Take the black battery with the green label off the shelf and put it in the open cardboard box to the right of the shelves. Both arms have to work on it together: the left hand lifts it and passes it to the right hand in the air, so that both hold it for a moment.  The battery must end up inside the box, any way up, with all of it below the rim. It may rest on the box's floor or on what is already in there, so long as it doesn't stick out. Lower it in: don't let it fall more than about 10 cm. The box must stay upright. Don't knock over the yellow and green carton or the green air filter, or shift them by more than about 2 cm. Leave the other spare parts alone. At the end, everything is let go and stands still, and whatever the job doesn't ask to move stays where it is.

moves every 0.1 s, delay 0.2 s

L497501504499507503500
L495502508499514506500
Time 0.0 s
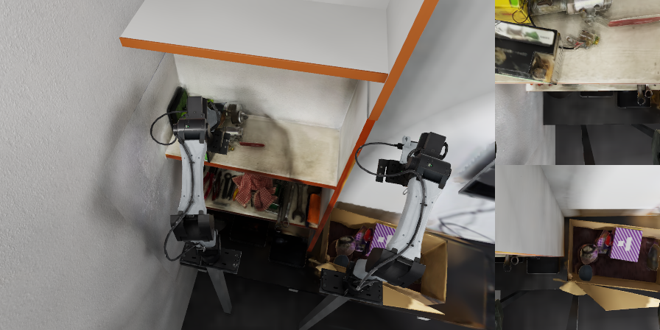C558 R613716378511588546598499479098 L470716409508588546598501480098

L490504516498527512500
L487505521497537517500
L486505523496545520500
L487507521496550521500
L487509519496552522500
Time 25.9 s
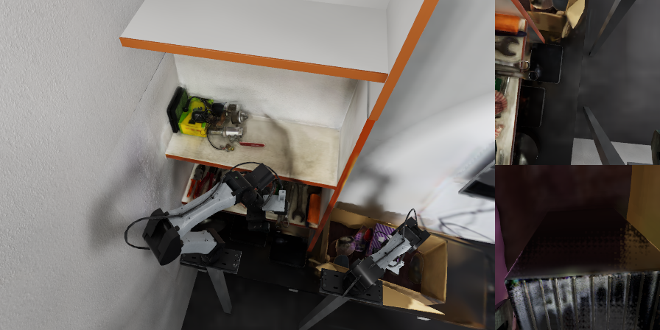C558 R656904363496600496465495407086 L520756361542591495492498400097

R495441497499500501500
R491439493
R489440491
R485465488498500502500
R483489487497500503500
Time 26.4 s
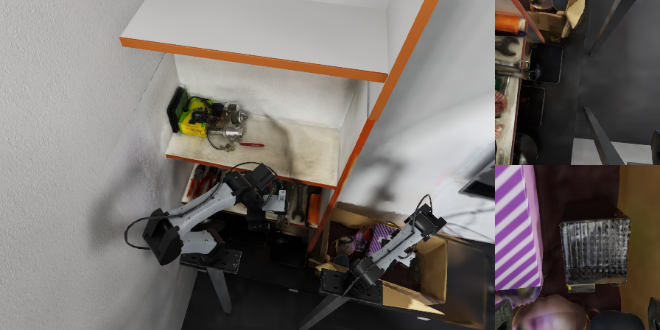C558 R659878365497600497464496407086 L520756361542591495492498400097

R481509485497500504500
R477516482496500505500
R478515483496500505500
R479515484496500505500
R481514485496500504500
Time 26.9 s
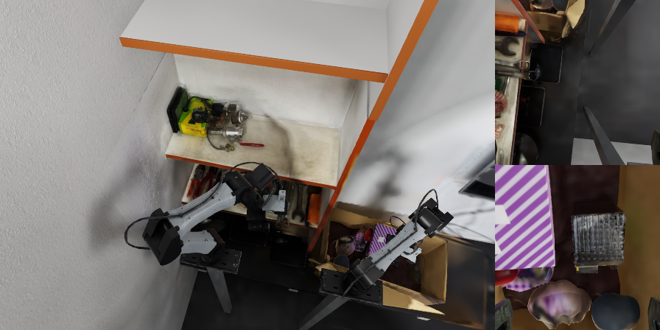C558 R660868366499600498464498407086 L520756361542591495492498400097

R485513488497500504500
R489509491498500503500
R496504496
hold
hold
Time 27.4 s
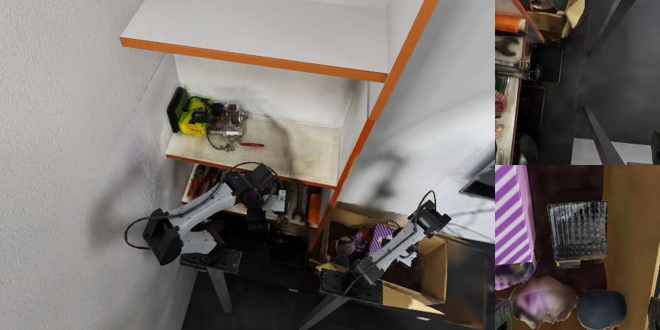C558 R656872363495600495465494407086 L520756361542591495492498400097

hold
hold
hold
hold
hold
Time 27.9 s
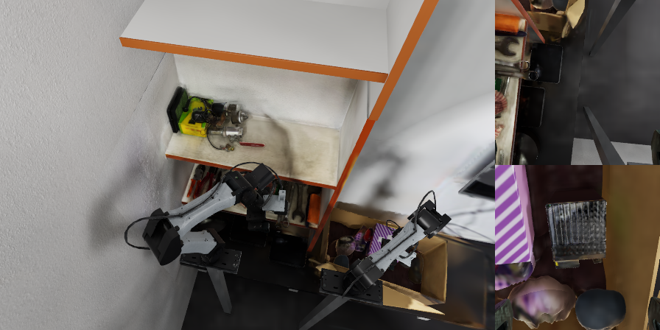C558 R655872362495600495465494407086 L520756361542591495492498400097

hold
hold
hold
hold
hold
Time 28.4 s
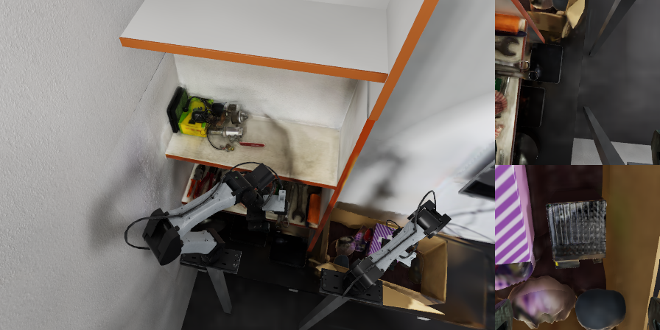C558 R655872362495600495465494407086 L520756361542591495492498400097

hold
hold
hold
hold
hold
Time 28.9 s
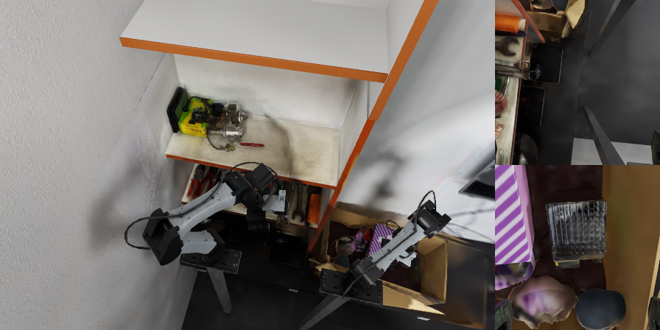C558 R655872362495600495465494407086 L520756361542591495492498400097

done
